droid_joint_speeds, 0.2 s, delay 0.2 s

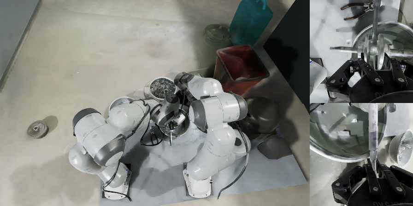R joints 23 12 -17 -134 53 125 -36, 460 -98 103, -14 59 -79, -1 80 60, 14. L joints -43 -3 -8 -146 -6 144 45, 287 -98 138, -2 -6 -100, 100 1 -2, 48. Camera -157 24 1217, 50 -1 -87, -2 -100 0

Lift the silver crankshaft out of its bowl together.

[0.00, 0.00, 0.00, 0.00, 0.00, 0.00, 0.00, 1.00, 0.01, -0.02, 0.00, 0.02, 0.00, -0.04, 0.01, 0.93]
